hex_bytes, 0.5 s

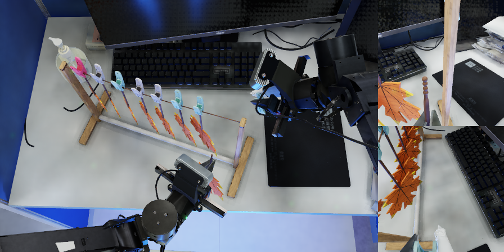R 96 698 343, -70 66 26, 36 2 93, 16. L -5 781 234, 57 19 80, 81 0 -58, 2. Camera 987, -6 92 38, 100 6 0

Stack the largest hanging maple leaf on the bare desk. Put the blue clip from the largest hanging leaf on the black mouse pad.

5CC8388557EF66380DFFF6C849C72090F586768FFF
